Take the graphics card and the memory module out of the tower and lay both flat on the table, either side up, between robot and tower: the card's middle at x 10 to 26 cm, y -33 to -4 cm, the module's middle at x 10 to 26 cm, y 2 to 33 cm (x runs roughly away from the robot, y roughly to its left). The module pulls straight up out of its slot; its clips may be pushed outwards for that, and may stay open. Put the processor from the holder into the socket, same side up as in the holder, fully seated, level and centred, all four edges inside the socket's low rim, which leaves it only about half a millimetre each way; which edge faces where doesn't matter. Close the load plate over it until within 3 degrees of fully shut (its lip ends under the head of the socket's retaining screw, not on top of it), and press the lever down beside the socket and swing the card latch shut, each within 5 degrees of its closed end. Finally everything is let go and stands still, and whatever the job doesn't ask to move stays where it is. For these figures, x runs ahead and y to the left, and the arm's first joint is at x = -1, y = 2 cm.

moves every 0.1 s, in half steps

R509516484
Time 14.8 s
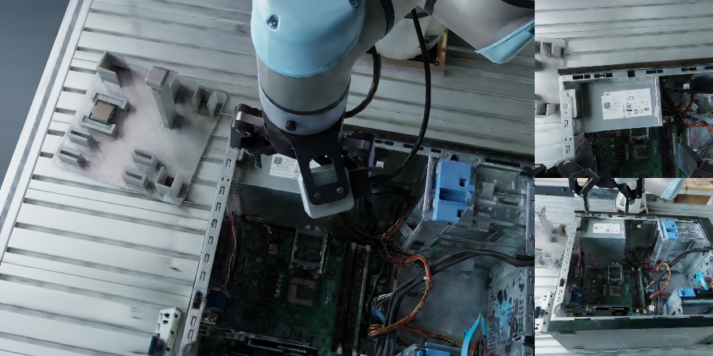C568 R511664318503600503597497475088

R534558441499496502500
R576610392497492505500
R623658357495488505500
R611638378497490505500
R632646385497488505500
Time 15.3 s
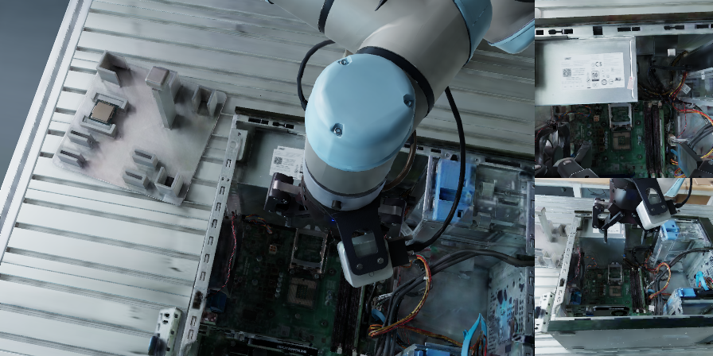C568 R522679303501600501598499478088

R617622413497490503500
R589588440499494502500
R559558464
R532532480
R517516492
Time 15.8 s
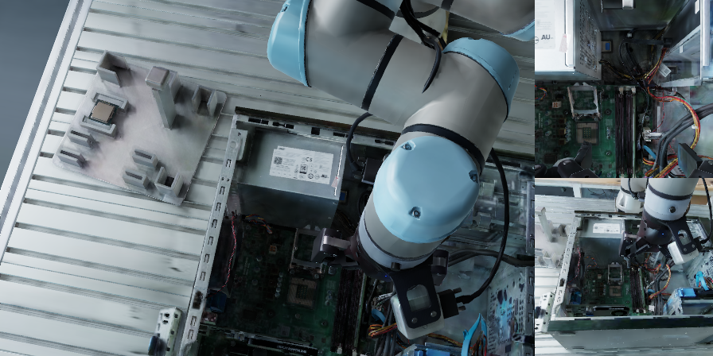C568 R534692294500600500598500481088

R507508496
R504504499
hold
hold
hold
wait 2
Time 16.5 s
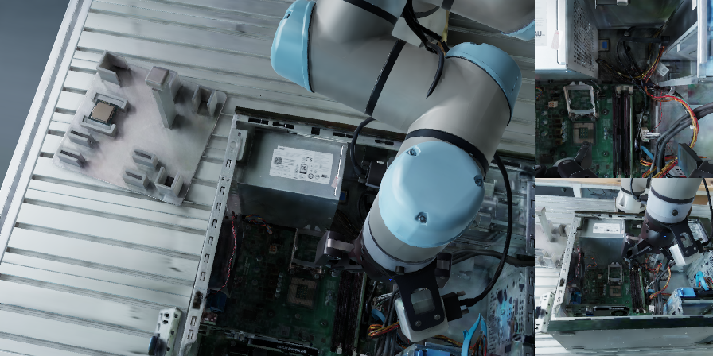C568 R535693294500600500598500481088

R498508500500500500486
R500516500500500500486
R500522500500498500472
R500528500500500500472
R500530500500500500470
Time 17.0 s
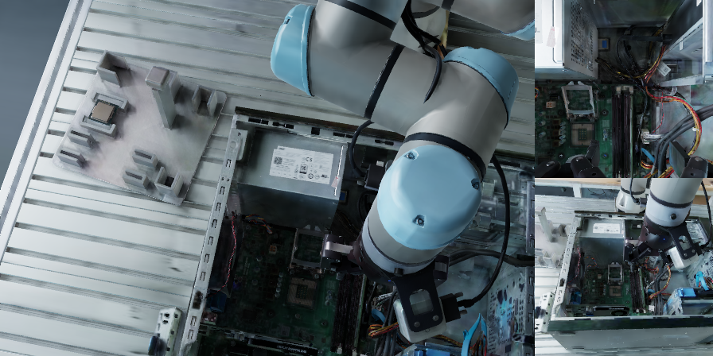C568 R535695294500600500598500482068

R500532500500500500472
R500532500500500500469
R500534500500500500471
R500534500500500500470
R500534500500500500472
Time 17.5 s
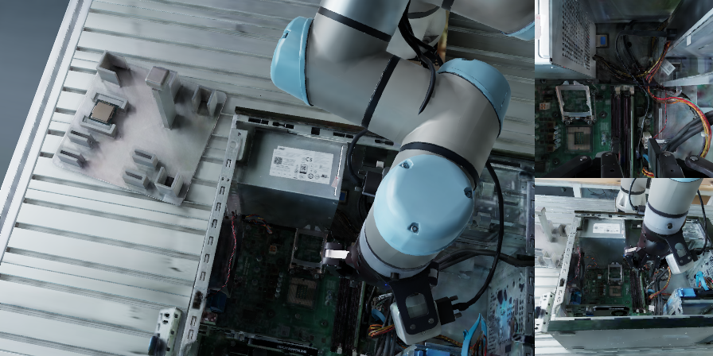C568 R535700294500600500598500482032

R500532500500500500483
R500530500500500500485
R500528500
R500526500
R500524500
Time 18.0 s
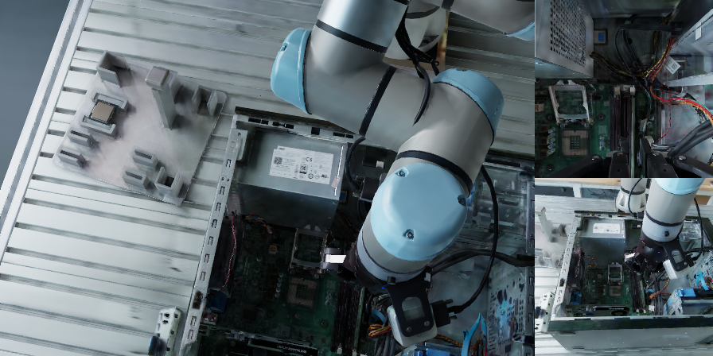C568 R535704294500600500598500482016

R500524500
R500518500
R500516500
R500514500
R500514498
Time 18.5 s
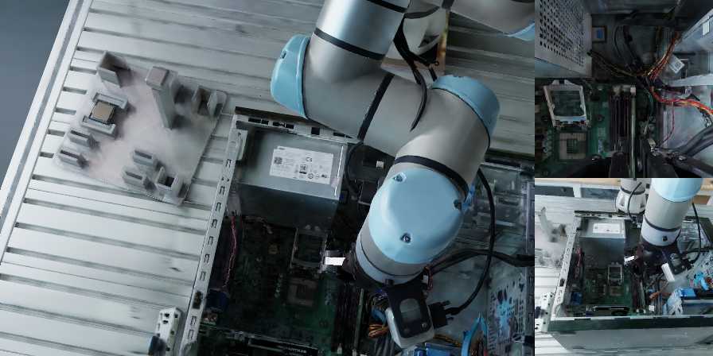C568 R535707294500600500598500482015

R500514498
R500512500
R500512500
R500510500
R500510500
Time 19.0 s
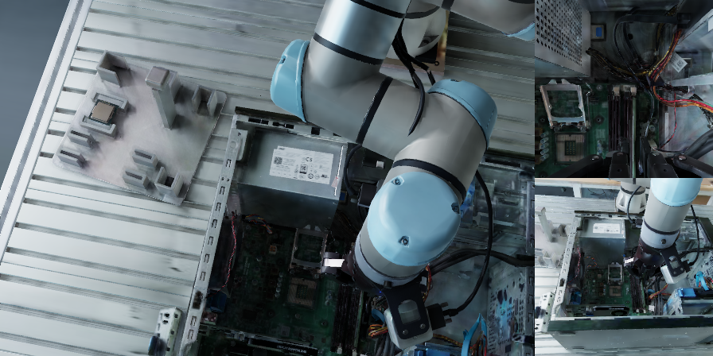C568 R535709294500600500598500482015

R500510500
R500510500
R500508500
R500508500
R500508500
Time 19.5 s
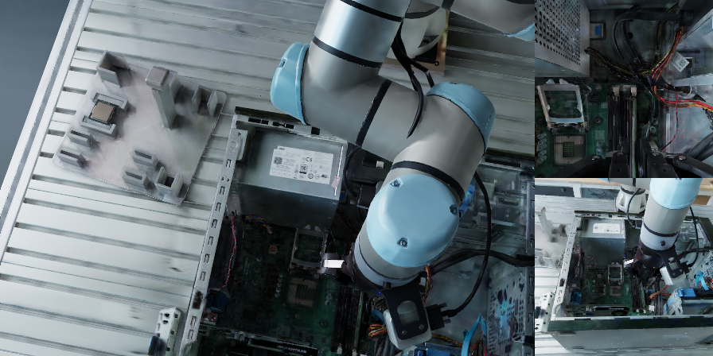C568 R535710294500600500598500482015

R500508500
R500508500
R500508500
R500508498
R500506498500500500485
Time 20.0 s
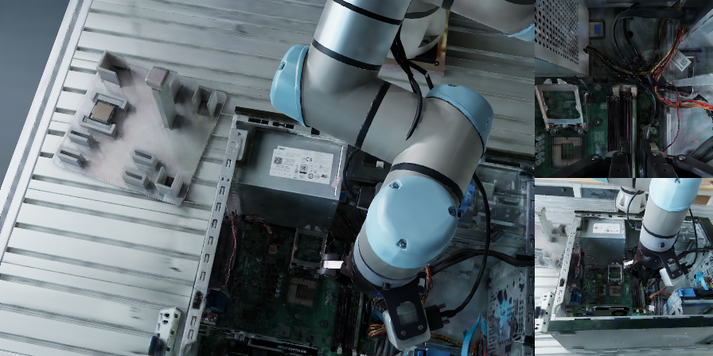C568 R535711294500600500598500482015

R500504498500500500485
R500502500500500500485
hold
hold
hold
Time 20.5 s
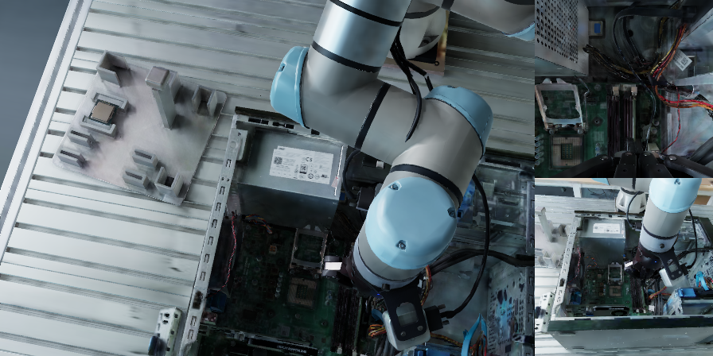C568 R535712294500600500598500482001

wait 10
R498488500
R498476500
R500470500
R498472499
R498478499
R498486499
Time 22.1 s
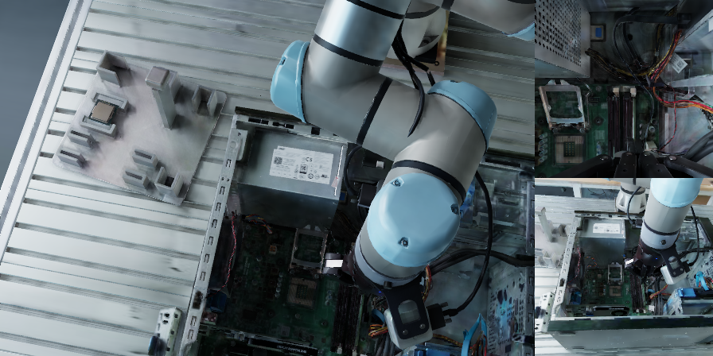C568 R535709294500600501598500482001

R500490498
R498494499
R498494499
R498496499
R500496498
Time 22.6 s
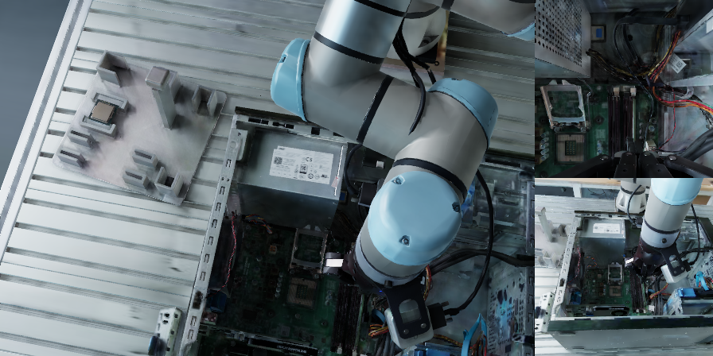C568 R535708294500600501598500482001

hold
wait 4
R500484498
R496440493
R494380491
R495318495
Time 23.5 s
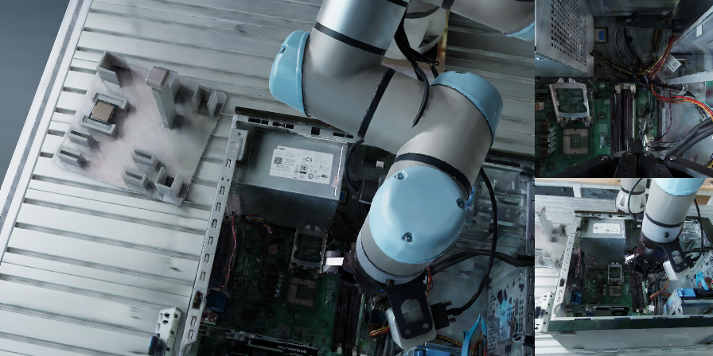C568 R534701293500600501598500482001

R501276506
R506266519
R510300524
R509358522
R506414517
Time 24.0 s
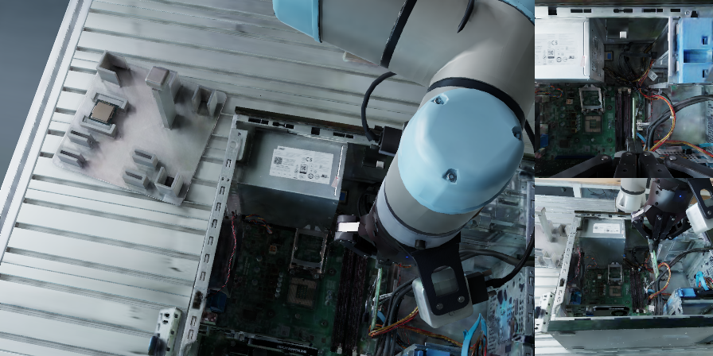C568 R535672295500600500598500482001

R504454509
R501478506
R500490502
R500496502
hold
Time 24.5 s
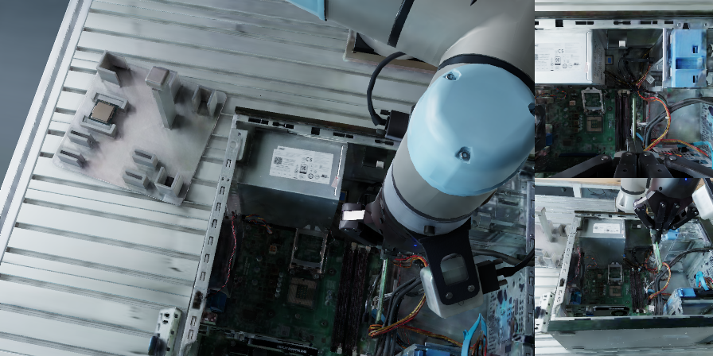C568 R536667296500600501598500482001

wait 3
R510500510
R542490538501500504499
R584482579504500507499
R629474632507500513499
R662472686510500518499
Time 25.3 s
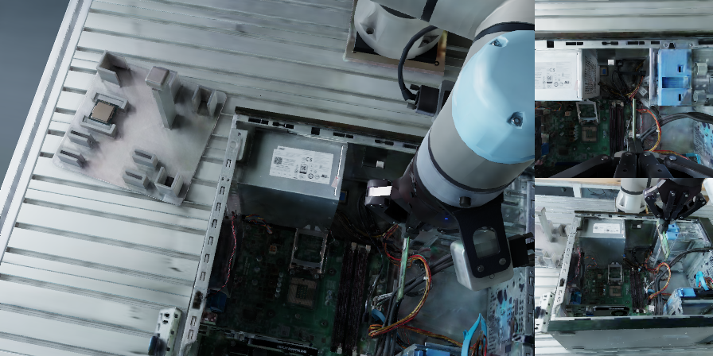C568 R544665304497600502598503482001

R634480660508500515499
R635488693508500519499
R627500719507500521499
R597504679504500518499
R590516701503498520499
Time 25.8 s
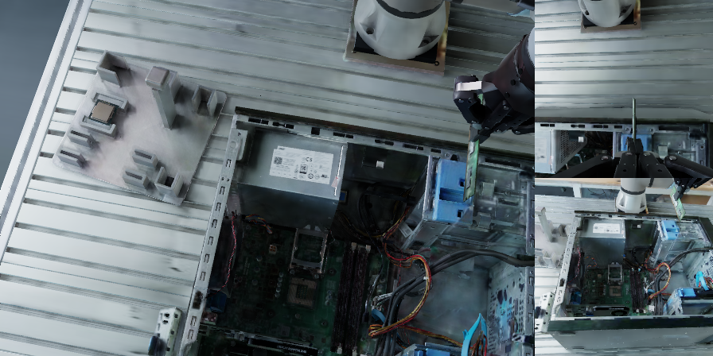C568 R564663333488599505597513482001

R572528705501498522499
R558536708499498523499
R542542689499498523499
R526538648498498517499
R515528599499500513499
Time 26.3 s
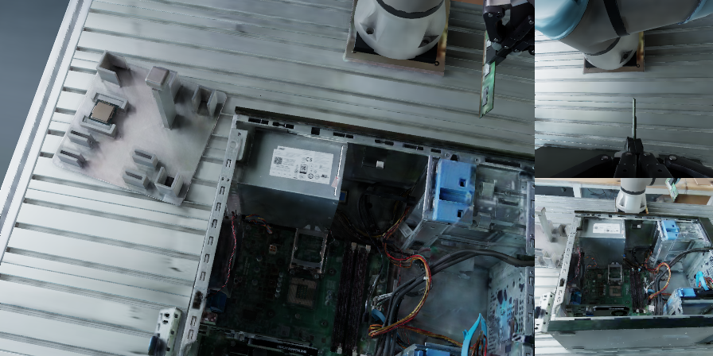C568 R572666359477597505596523483001

R507518558499500506499
R503510530
R502506516
R502504508
R501504504
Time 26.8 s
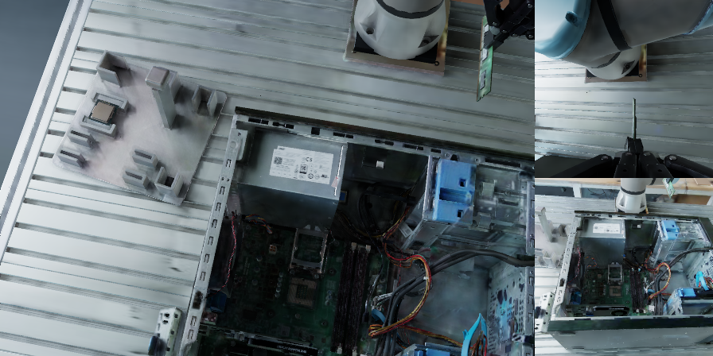C568 R573668366475597505595526482001

hold
hold
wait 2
R501506496
R501526485503500505499
R502558475507502513499
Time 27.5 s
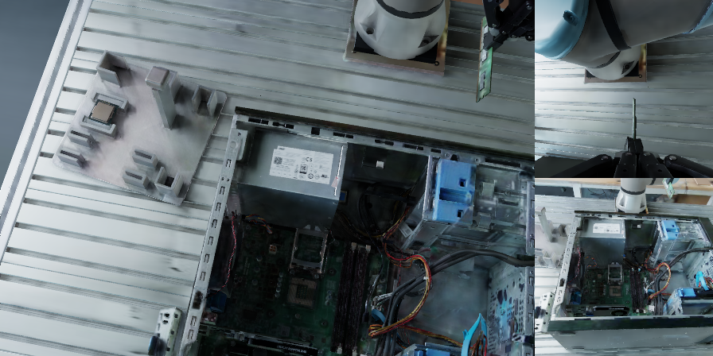C568 R573670366474596505595526483001

R506594466511504520499
R510632465515504527499
R514662472514502534499
R515682486511502540499
R513690505508500545499
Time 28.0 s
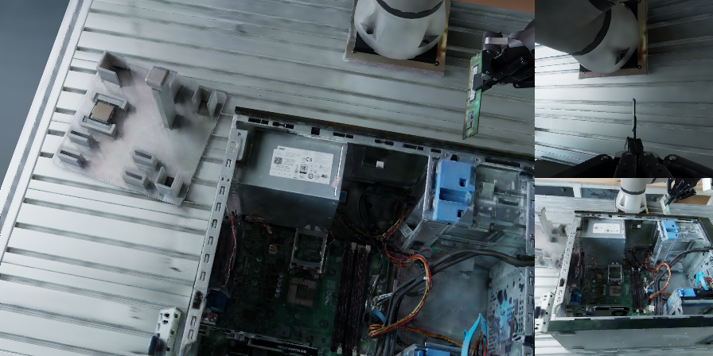C568 R575690361461591512590541483001

R510684524505498546499
R503666538502496543499
R498636544498494537499
R494600538499494529499
R494564528498496519499
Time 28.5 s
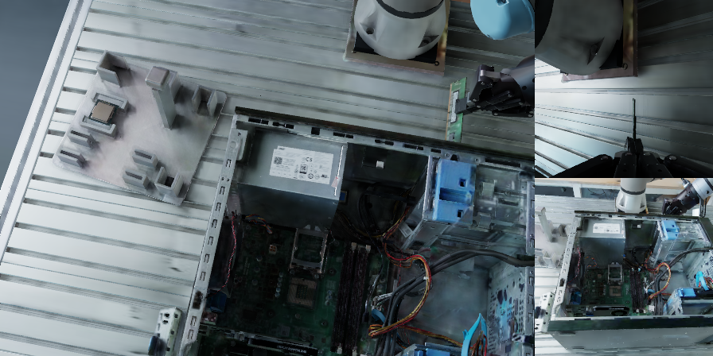C568 R575713366442581512580559486001

R495536515498498511499
R498518509
R499510502
R500504500
hold
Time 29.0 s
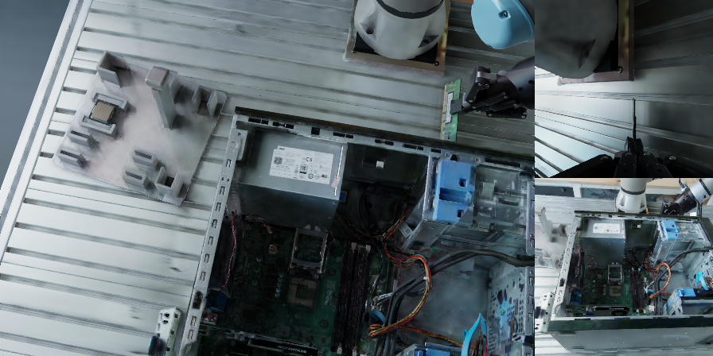C568 R575716367440579511578561486001

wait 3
R500502500
R500504500
R500506500
R500506500
R499508502
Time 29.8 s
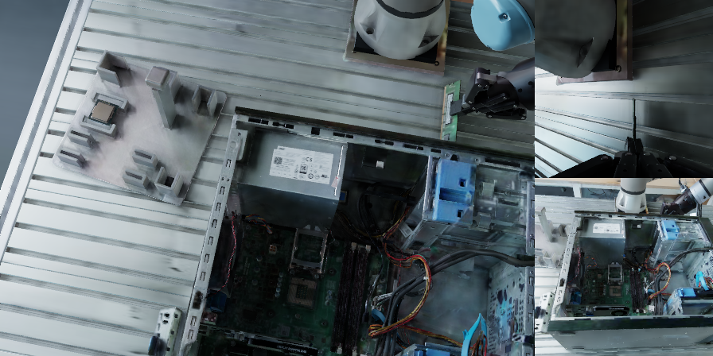C568 R575717367440579511578561486001

R499508502
R499508502
R500508502
R500506500
R500504500
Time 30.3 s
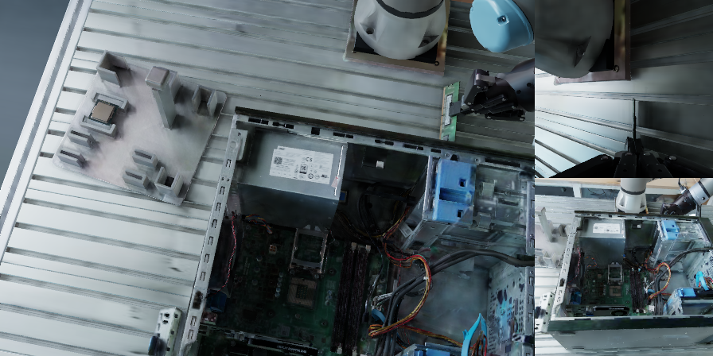C568 R575718367440579511578561486001

hold
hold
hold
R502502501500500500514
R506502501500500500506
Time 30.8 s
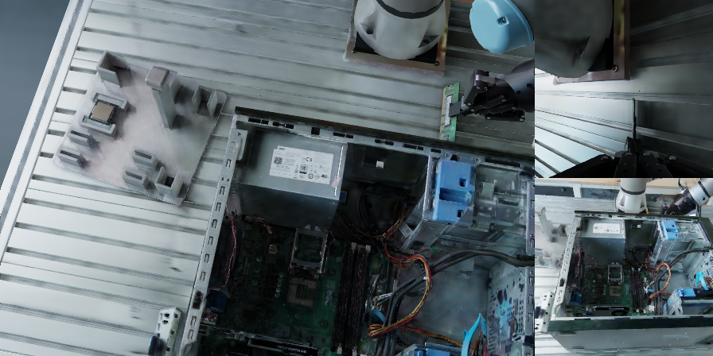C568 R575718367440579511578561486001

R510502500500500500512
R516500498500500500512
R519496495
R523492495500500500507
R525488494500500498507
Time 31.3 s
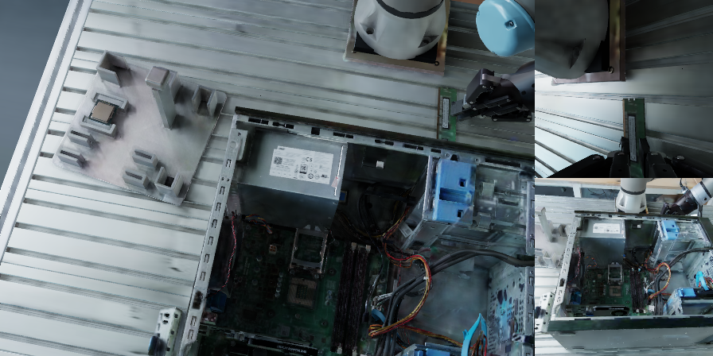C568 R577718367439579511577562486013

R527486494500500498506
R525480494498500492515
R525474494497500486513
R521470495496500482520
R518466496495500479519
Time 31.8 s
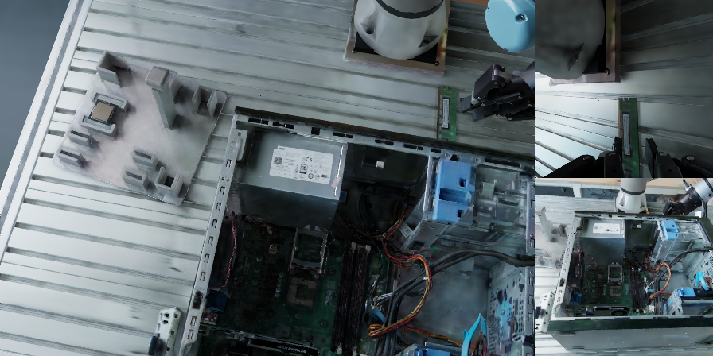C568 R581715366443582511580558485028

R513464495495500477528
R509462496497500476527
R506462499497500478534
R504462499497500478533
R502462500495500481536
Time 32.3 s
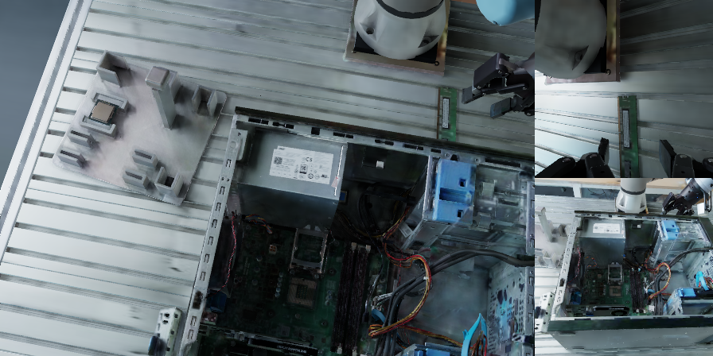C568 R582710366453588509586548484062

R502462500495500481532
R500472500496500484519
R500480500498500490515
R500488500499500494500
R500494502
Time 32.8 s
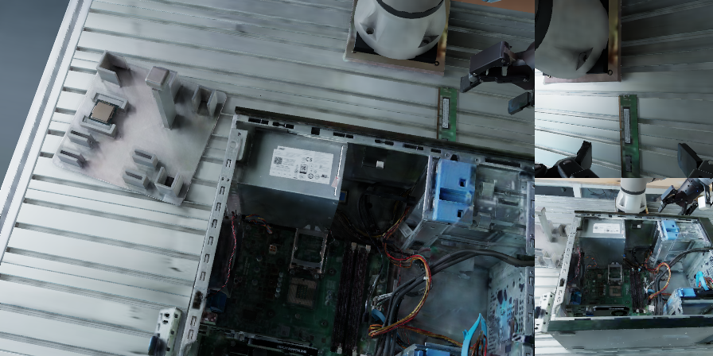C568 R582706366459591507590541484088

hold
hold
hold
hold
hold
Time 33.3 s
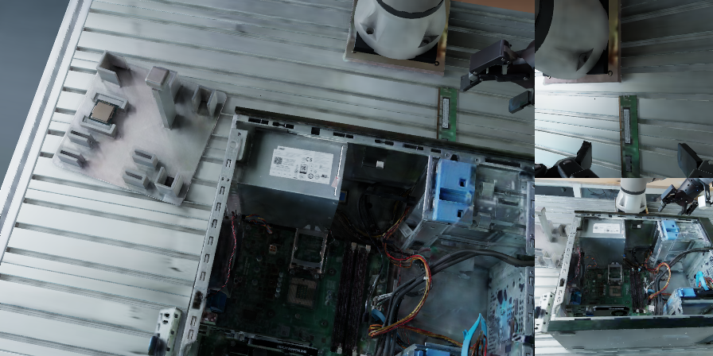C568 R582706366460591507590541484088

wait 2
R500498498
R499494494503498497500
R499484488505494495500
R499474480508490490500
R497460470511484487500
R496450464512480483500
R492438459514476480500
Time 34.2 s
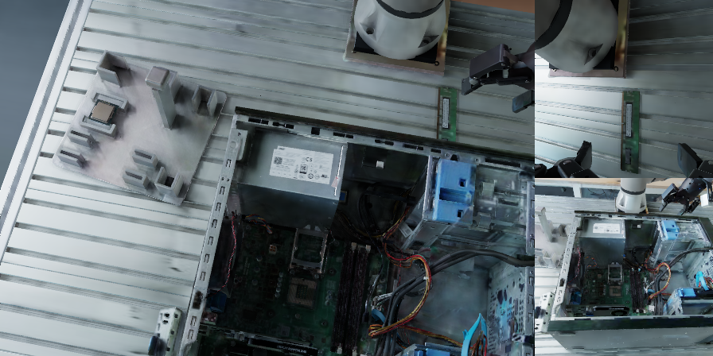C568 R582702363464593510593537491088

R489426453515472476500
R487416452515468474500
R482406451512464473500
R477398452512462471500
R473392455509460469500
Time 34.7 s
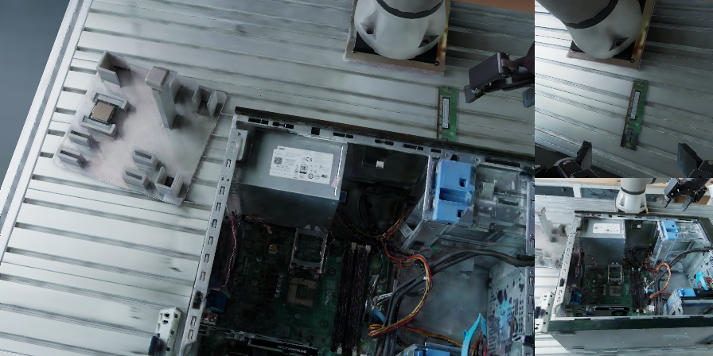C568 R580689356475596512597524509088

R470386460505458468500
R467384464503456469500
R467382471499454469500
R468382477496454472500
R469386482494456475500
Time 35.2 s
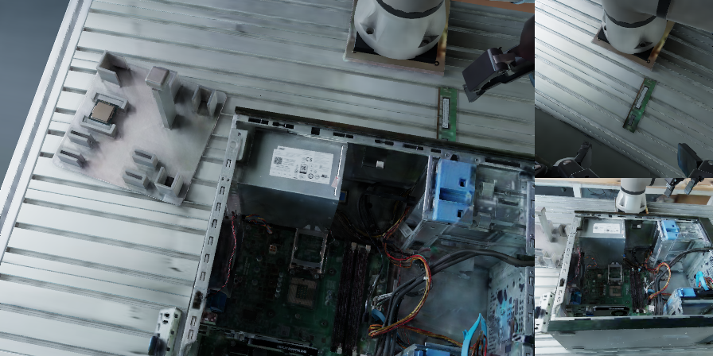C568 R575672351488599509595508532088

R471390488491458478500
R473396492489460480500
R477404497490464484500
R481416498489468486500
R484428502490472490500
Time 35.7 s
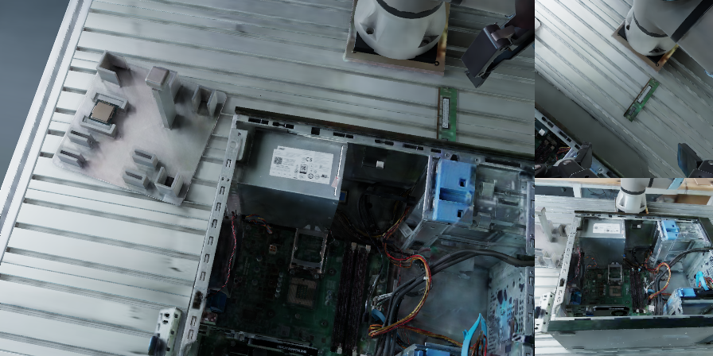C568 R571658350497600504587501550088

R488442503492478492500
R492456502493484496500
R494472501495490497500
R498482500498494499500
R498490500
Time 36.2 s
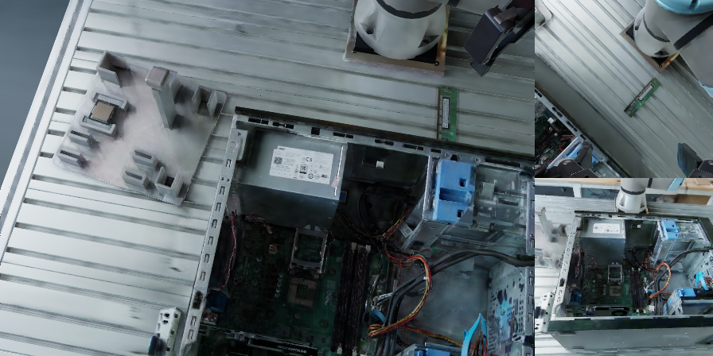C568 R570652350500600500583500556088

R500494500
R500496498
hold
hold
hold
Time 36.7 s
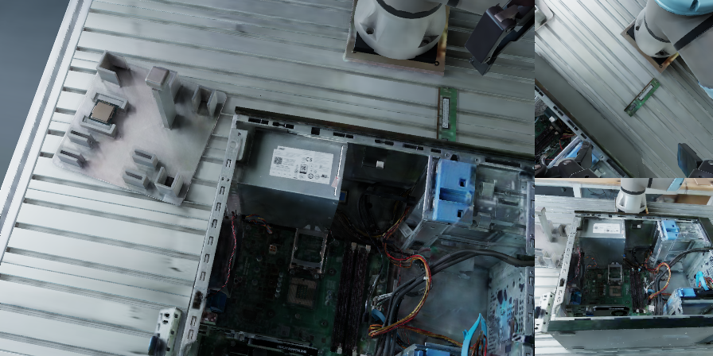C568 R570651350500600500582500557088

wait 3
R496502493500498500500
R483504469498492499500
R464510434496484499500
R438518393496474499500
R410532352494462499500
R380548320492452502500
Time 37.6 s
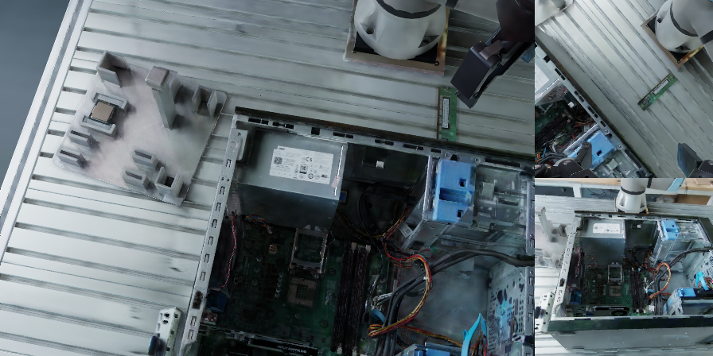C568 R563653338501600498576501565088

R353568298490444502500
R379558341492456502500
R362576337491452504500
R345594335491448504500
R323618328489442507500
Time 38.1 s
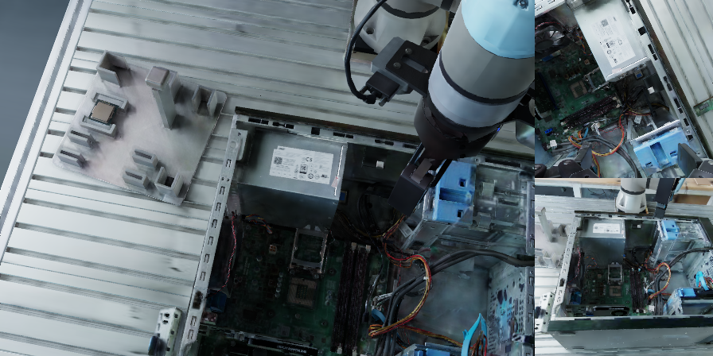C568 R543663312500600494557505582088

R356600365491454506500
R347614373491452506500
R346622386492454508500
R340632393492452508500
R347634406492454508500
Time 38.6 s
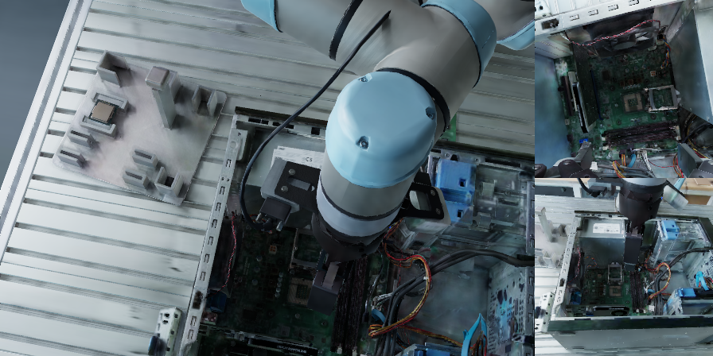C568 R519681292499599489533511594088

R366620426494460508500
R400594449496470507500
R434562470497480505500
R461536484499488502500
R480520492500494500500
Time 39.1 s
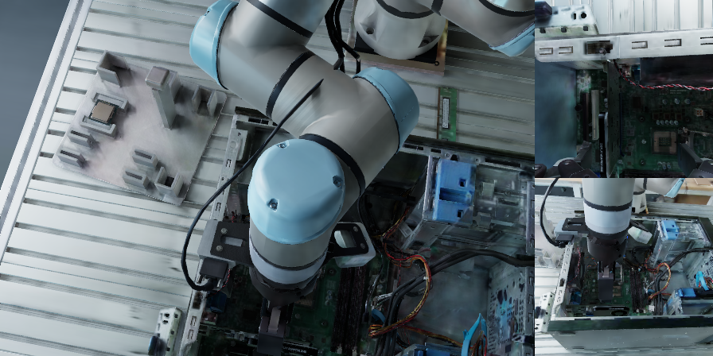C568 R506694284498599486519514597088

R489510496
R496504499
hold
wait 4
R499510496
R498522492
